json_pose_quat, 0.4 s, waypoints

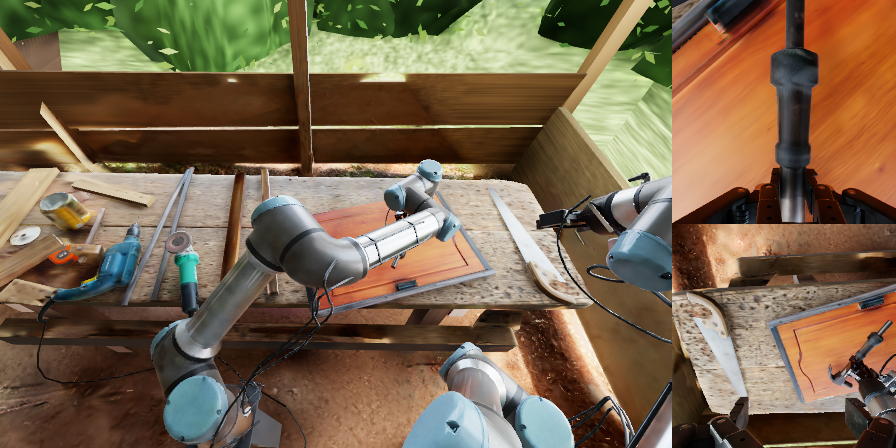R 378 -425 424, 48 0 -88, 1 100 0, 88. L 612 -182 66, -1 0 -100, 41 91 0, 25. Camera -61 77 939, 62 2 -78, 5 -100 2
{"right": {"position": [0.378, -0.425, 0.424], "rotation": [0.250, 0.003, 0.968, 0.001], "gripper": 0.088}, "left": {"position": [0.612, -0.182, 0.066], "rotation": [0.007, -0.208, -0.978, 0.000], "gripper": 0.025}}

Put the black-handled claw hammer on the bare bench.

{"left": {"position": [0.613, -0.183, 0.104], "rotation": [0.004, -0.209, -0.978, 0.002], "gripper": 0.000}}
